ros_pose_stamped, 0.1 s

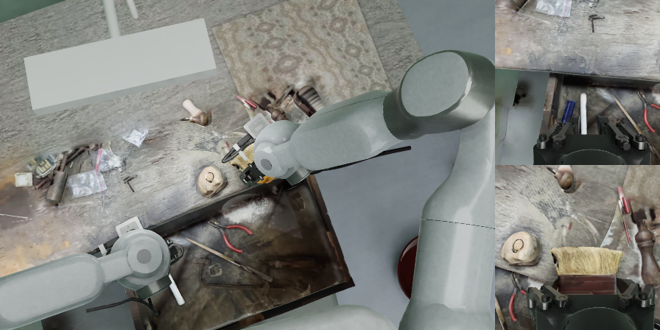R 443 -127 39, 19 5 -98, 47 -88 5, 88. L 297 136 73, 16 5 -99, 26 -97 0, 28. Camera 118 -10 1330, 25 -6 -97, -24 -97 0
right_pose: {position: {x: 0.4427, y: -0.1274, z: 0.0386}, orientation: {x: -0.966, y: -0.241, z: -0.096, w: 0.000}}
right_gripper: {position: 0.0881}
left_pose: {position: {x: 0.2968, y: 0.1361, z: 0.0733}, orientation: {x: -0.988, y: -0.129, z: -0.084, w: 0.013}}
left_gripper: {position: 0.0275}

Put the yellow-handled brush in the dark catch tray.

right_pose: {position: {x: 0.4073, y: -0.1308, z: 0.0363}, orientation: {x: -0.974, y: -0.210, z: -0.088, w: 0.005}}
right_gripper: {position: 0.0470}
left_pose: {position: {x: 0.2966, y: 0.1363, z: 0.0731}, orientation: {x: -0.988, y: -0.128, z: -0.084, w: 0.014}}
left_gripper: {position: 0.0277}
